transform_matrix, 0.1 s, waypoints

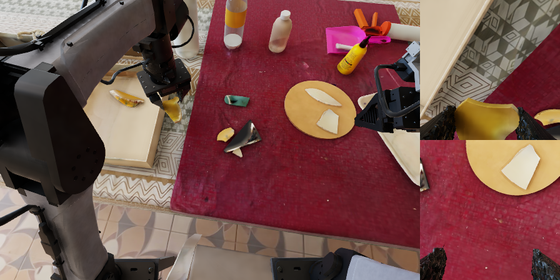R 280 -311 187, 32 19 -93, 6 -98 -17, 67. L 387 107 109, -3 0 -100, 44 -90 -1, 47. Camera 61 10 552, 44 0 -90, -1 -100 0
right matrix: 0.947 0.061 0.316 0.280 0.002 -0.983 0.185 -0.311 0.322 -0.175 -0.931 0.187; gripper: 0.067
left matrix: 0.896 0.444 -0.029 0.387 0.444 -0.896 0.002 0.107 -0.025 -0.015 -1.000 0.109; gripper: 0.047

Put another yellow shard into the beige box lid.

right matrix: 0.944 0.063 0.323 0.280 0.004 -0.984 0.181 -0.311 0.329 -0.170 -0.929 0.187
left matrix: 0.916 0.398 0.045 0.398 0.399 -0.917 -0.019 0.207 0.034 0.035 -0.999 0.119; gripper: 0.042
